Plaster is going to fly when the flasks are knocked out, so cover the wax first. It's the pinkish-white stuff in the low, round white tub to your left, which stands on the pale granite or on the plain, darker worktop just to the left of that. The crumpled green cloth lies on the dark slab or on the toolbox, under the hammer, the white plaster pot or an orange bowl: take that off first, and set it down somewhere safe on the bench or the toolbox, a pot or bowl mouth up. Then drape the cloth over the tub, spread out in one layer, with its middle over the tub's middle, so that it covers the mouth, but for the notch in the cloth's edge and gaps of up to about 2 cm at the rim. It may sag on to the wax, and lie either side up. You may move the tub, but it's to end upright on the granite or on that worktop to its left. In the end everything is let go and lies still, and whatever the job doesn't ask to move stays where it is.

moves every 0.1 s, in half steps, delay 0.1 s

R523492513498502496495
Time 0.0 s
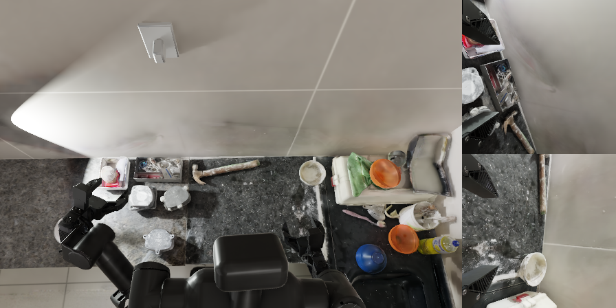C569 R561823306487558580599500516103e578751176 L393788334529558576593502463104e430784232

R546484526497504494495
R579466547498508490487e552520532
R600460559497510486489e564528545
R608454566498506482483
R611452569496508483488
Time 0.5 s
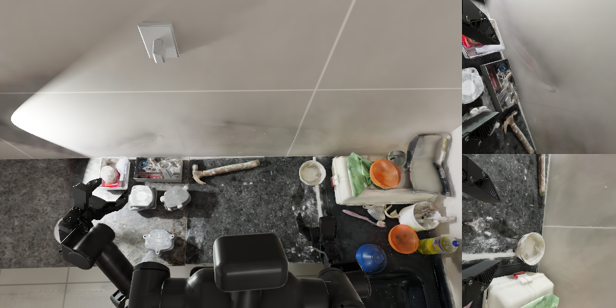C569 R578819314496563577599493511090e586756183 L393788334529558576593502463104e430784232

R611452569498510485483
R609446573499510483488
R609452567498510485483
R611448572498510485488
R611452569498510485483
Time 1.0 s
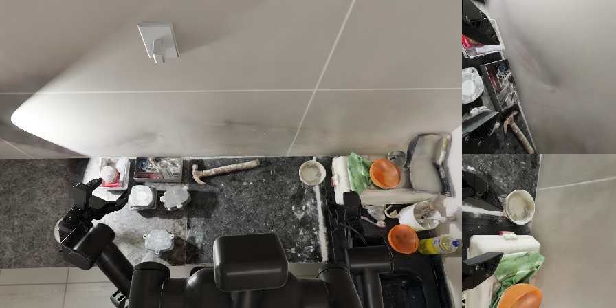C569 R602810328510567574598482504070e595765199 L393788334529558576593502463104e430784232

R609450570498510485488
R596458558497510486486
R583460554497508489491
R560472538498506493491e539482549
R539480528500504494495e530482530
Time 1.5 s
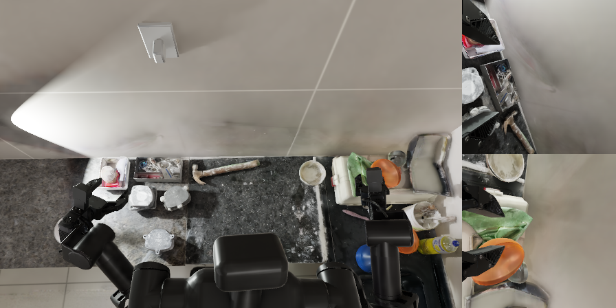C569 R629800343525568569595469496048e608766221 L393788334529558576593502463104e430784232

R522492512
R506498505
hold
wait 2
R506528503492498506495
R513556506483498509495
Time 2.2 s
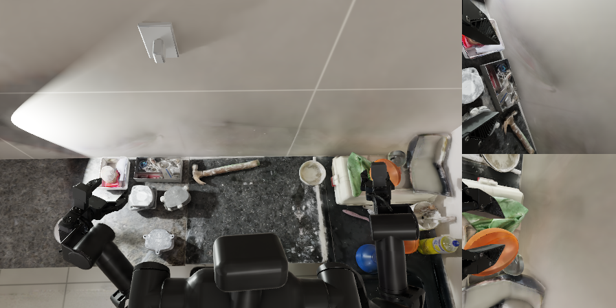C569 R633800345526569568595468496044e612764225 L393788334529558576593502463104e430784232

R517564511482500508492
R513562512483500509495
R511546515492500506500
R508530518
R502516510500498500463e507492507
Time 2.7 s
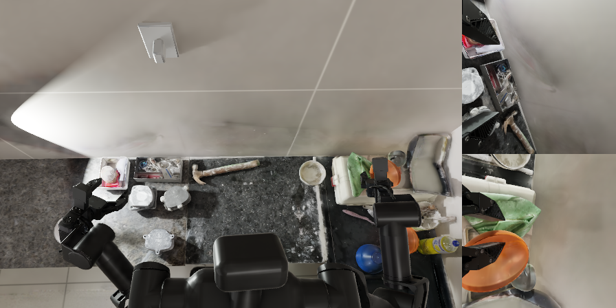C569 R637813348521577560597474499037e615762232 L393788334529558576593502463104e430784232

R500504503497498500463e509492502
R504500498499500499474
R500500500500500500493
R499500501500500500493
R500500500500500500493
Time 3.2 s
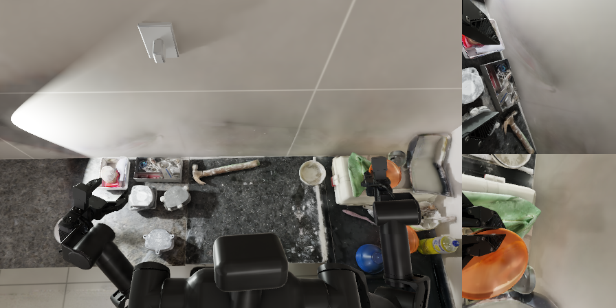C569 R637815349521578559597474500008e616761233 L393788334529558576593502463104e430784232

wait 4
R500468500
R500436500
R466424490
R429436471
R393472454
R383492447
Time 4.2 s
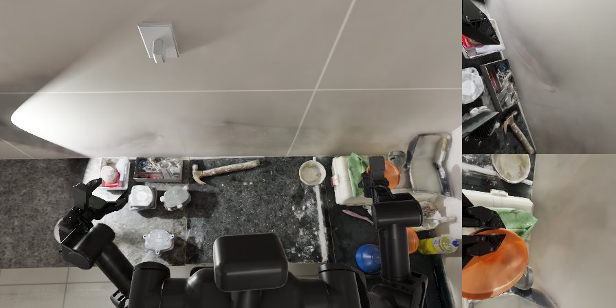C569 R627803343521578558596474500008e614763233 L393788334529558576593502463104e430784232

R377508439
R384510434
R378522435
R378532437
R381552440e462510438
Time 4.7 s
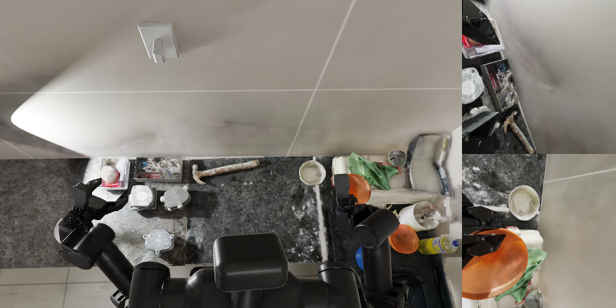C569 R597805329523577559596473499008e604770224 L393788334529558576593502463104e430784232

R386570444e488488430
R392594437
R394602438496496502493
R400606441494496503493
R405610443493496505493
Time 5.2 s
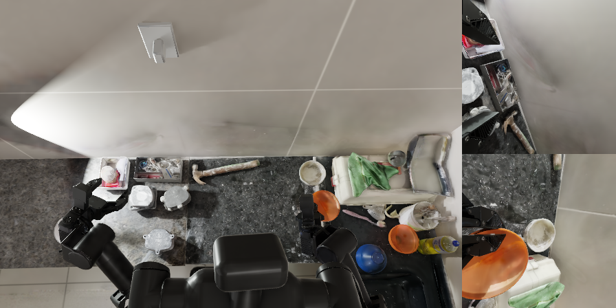C569 R573823317523576561596473497008e598770210 L393788334529558576593502463104e430784232

R440600462494496503493
R469588477
R492562490
R496542496
R499520499
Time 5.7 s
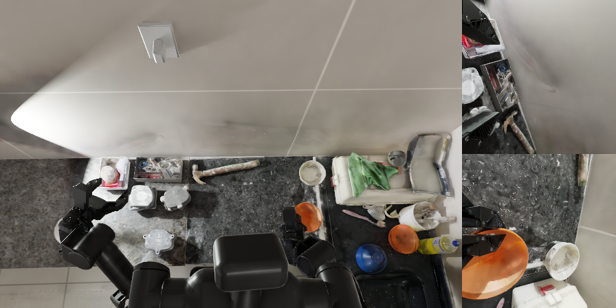C569 R563844311521578559597474499008e595770208 L393788334529558576593502463104e430784232

R499506499
hold
hold
R500502500500500500529
R500502500500500500529
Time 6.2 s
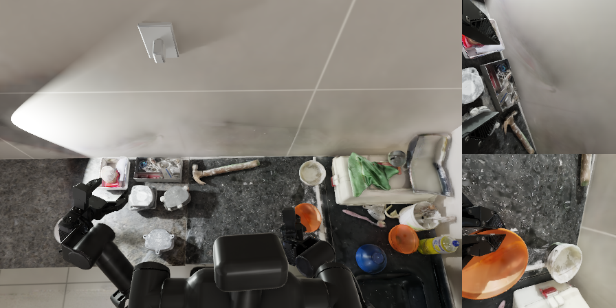C569 R562845311521578559597474500009e595770208 L393788334529558576593502463104e430784232

R500500500500500500524
R500500500500500500509
hold
hold
hold
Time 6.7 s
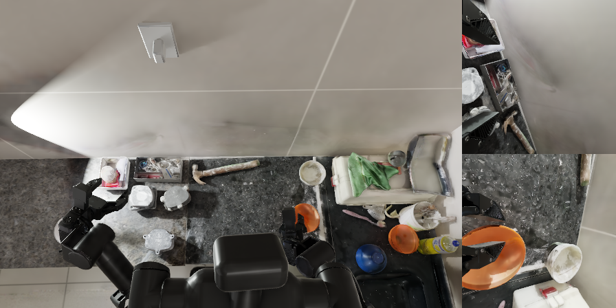C569 R562845311521578559597474499035e595770208 L393788334529558576593502463104e430784232

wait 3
R495474490
R493446480
R502410483
R515388487
R554404527504500501500
R585434561506500503500
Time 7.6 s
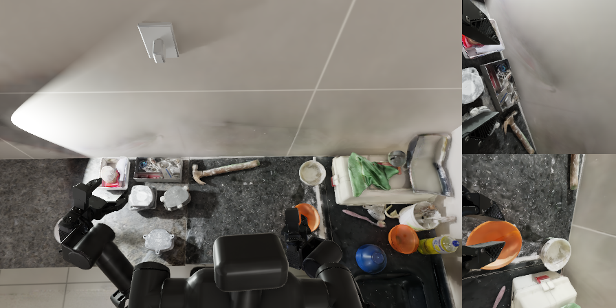C569 R563827308519579558597476501035e597768206 L393788334529558576593502463104e430784232

R610456581506502500505
R612468588507502501505
R613476590506502500506
R609478586504502501500
R610476587504502501505
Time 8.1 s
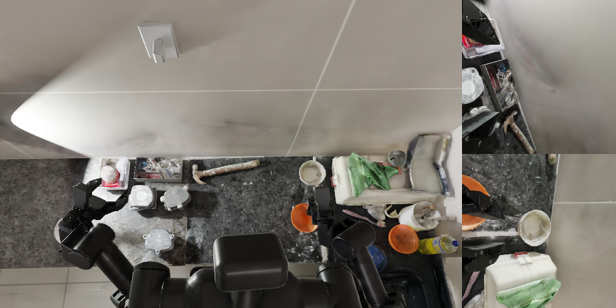C569 R587819327516578561598479501040e608765216 L393788334529558576593502463104e430784232

R609476586504502501500
R607476587504500501505
R607476584504500501500
R598478576e531472550
R585482567504502501500
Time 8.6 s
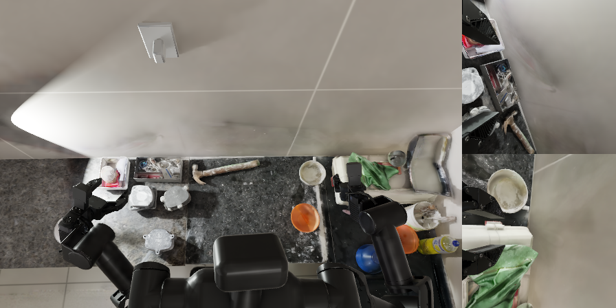C569 R610815346513577563598482502046e619758228 L393788334529558576593502463104e430784232

R556488548
R542490531
R518496516
R507498507
hold
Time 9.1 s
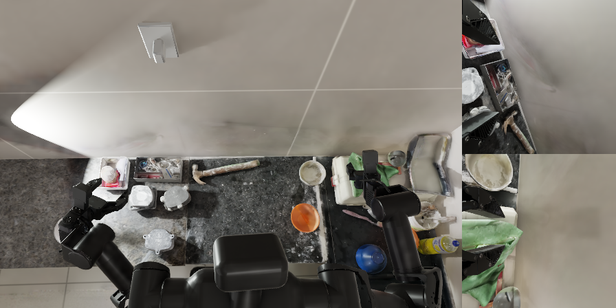C569 R624812357513575564598482500047e622753237 L393788334529558576593502463104e430784232

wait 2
R500524503493502505500
R502546504488502508500
R500552508488502508500
R501548511489504506500
R498536514493502505500
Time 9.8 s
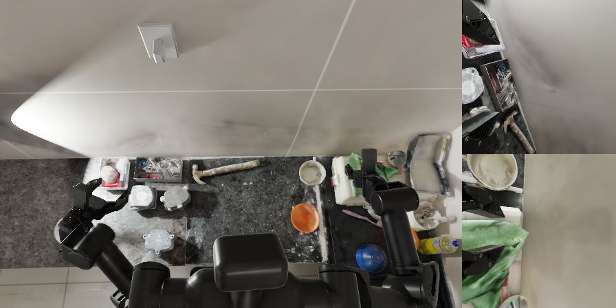C569 R624821358511581558599487500047e622754241 L393788334529558576593502463104e430784232

R498524517
R499512510500500500460
R497506503500500500460
R497502500500500500463
R497504497499500501482
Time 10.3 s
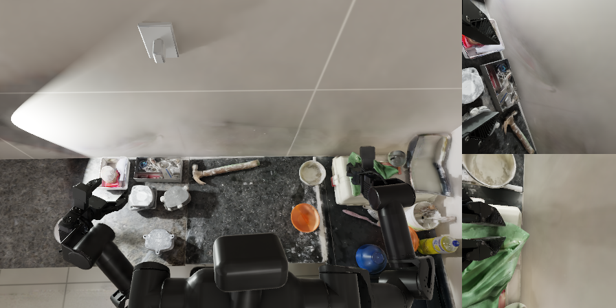C569 R625824361510582557599488500014e620755245 L393788334529558576593502463104e430784232

R498506496499500501491
R498504496499500501491
R497504497500500500491
R497504497
R497504497
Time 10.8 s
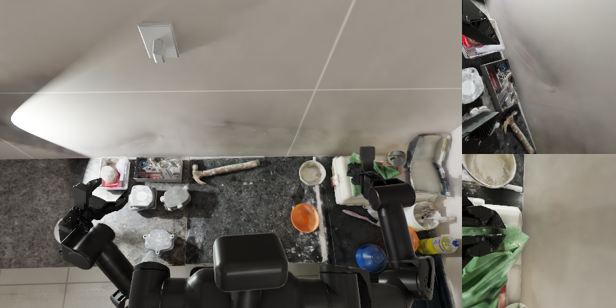C569 R624825361510582557599488500009e620755245 L393788334529558576593502463104e430784232

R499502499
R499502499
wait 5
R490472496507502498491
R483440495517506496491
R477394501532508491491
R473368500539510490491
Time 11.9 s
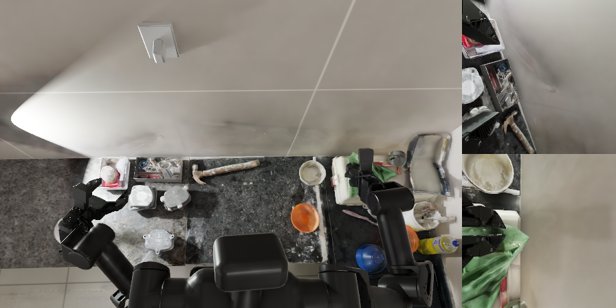C569 R621817359513577563599486496009e619757240 L393788334529558576593502463104e430784232

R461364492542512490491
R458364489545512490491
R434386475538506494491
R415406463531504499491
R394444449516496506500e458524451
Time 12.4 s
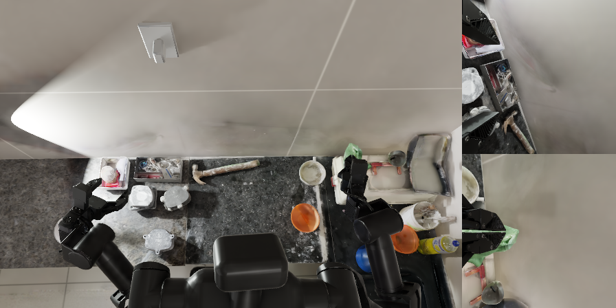C569 R608787355524551583597483482001e612764223 L393788334529558576593502463104e430784232

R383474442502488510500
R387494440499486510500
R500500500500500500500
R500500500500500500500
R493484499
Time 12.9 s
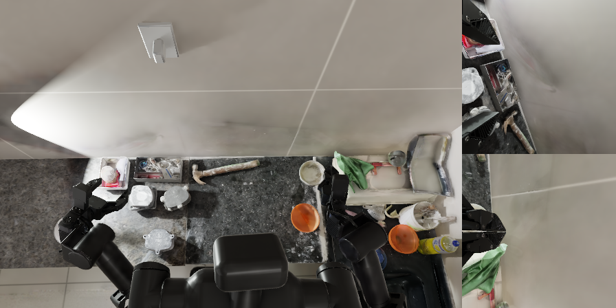C569 R588786345516551584599489488000e605767215 L393788334529558576593502463104e430784232

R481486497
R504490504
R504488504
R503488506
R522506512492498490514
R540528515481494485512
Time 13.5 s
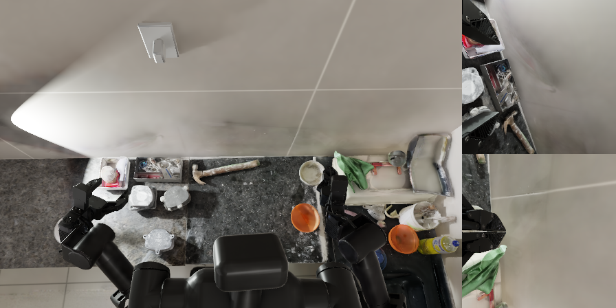C569 R587785344515551585599489489000e605767214 L393788334529558576593502463104e430784232

R566546525471490476530
R581560530463486469523
R585564534459484468536
R584566533456484468526
R576556532462488471533e554422604
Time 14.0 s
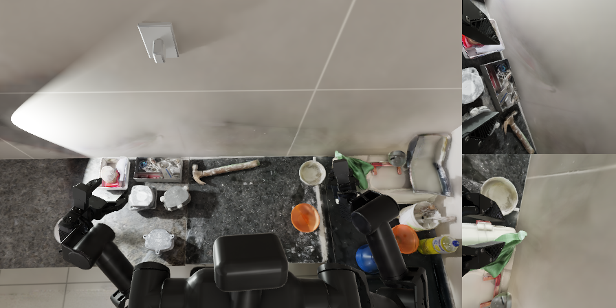C569 R604803348520573565594466509041e618758235 L393788334529558576593502463104e430784232

R569546531468488473522e538424592
R555532523478492480520
R536518520487494485511
R515506511493496493506e507478525
R507496507e506484511
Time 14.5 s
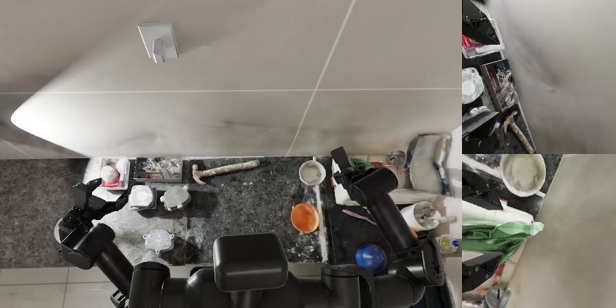C569 R616814353529582549585455527073e625746253 L393788334529558576593502463104e430784232

R509492505
R506496503
R504496501
R503496503
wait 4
R516514504
R531528507
R540530504
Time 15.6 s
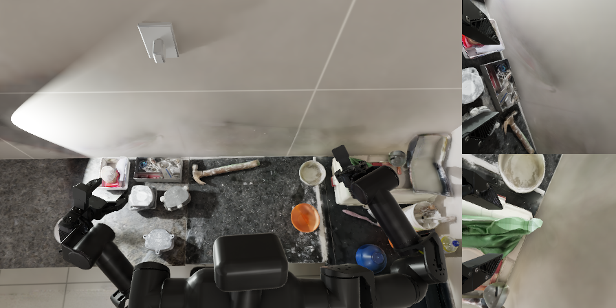C569 R618814355529582549585454526074e626744254 L393788334529558576593502463104e430784232

R538524503
R537512507
R536506508
R532508510500500508500
R529514507502498515500
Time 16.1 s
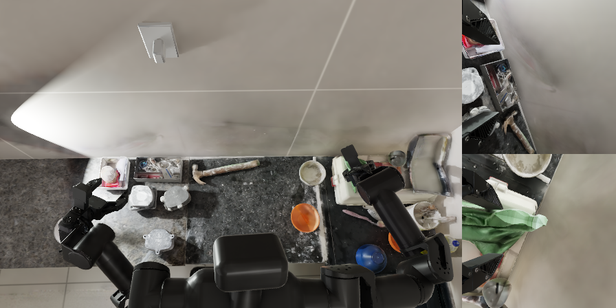C569 R627819357528583549585456527074e628740253 L393788334529558576593502463104e430784232

R530518503505496521492e520462478
R527524497504494525492e519464477
R534520493502496515493
R536514493500500506500
R528502496
